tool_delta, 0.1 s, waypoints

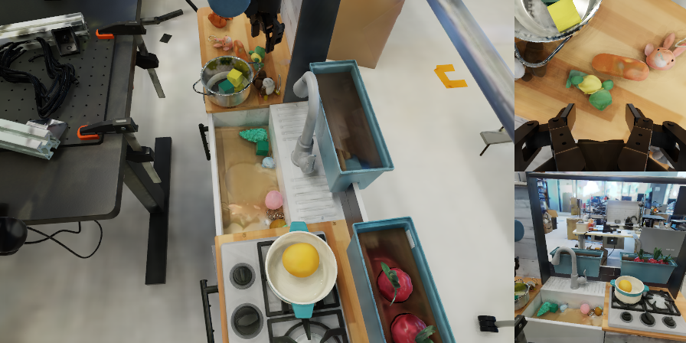R 21 609 702, -4 100 2, -54 -3 84, 58. Camera 669, 1 89 46, 100 -1 0

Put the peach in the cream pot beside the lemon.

R503496496500500500500
